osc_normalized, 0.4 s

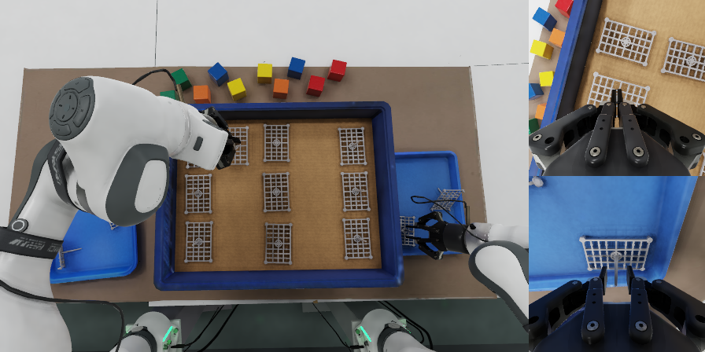R 357 -454 49, 3 42 -91, -100 8 0, 30. L 589 70 298, 12 -39 -91, -96 -26 -2, 4. Camera 442 4 868, 12 0 -99, -1 -100 0

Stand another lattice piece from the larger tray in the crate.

[-0.002, 0.000, 0.000, 0.000, 0.000, 0.000, 0.32, 0.002, 0.000, -0.014, 0.000, 0.000, 0.000, 1.00]
